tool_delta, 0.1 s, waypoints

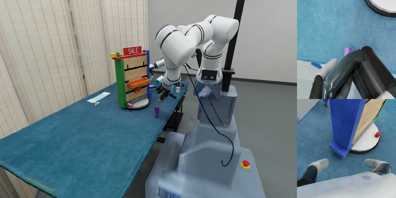R -23 353 1208, -13 71 -69, -99 -11 8, 72, tips -5 80 138, -13 141 153, -15 87 76, -34 79 72, -51 80 66. L 63 385 829, -31 95 -8, 32 19 93, 36, tips 3 90 126, 21 124 150, 21 87 84, 37 78 73, 54 80 67. Camera 486, 0 40 92, 100 1 0

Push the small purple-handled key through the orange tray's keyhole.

R504493519488521516508t500501499i500499500 L500500500500500500499t500500500i500499500r500500500
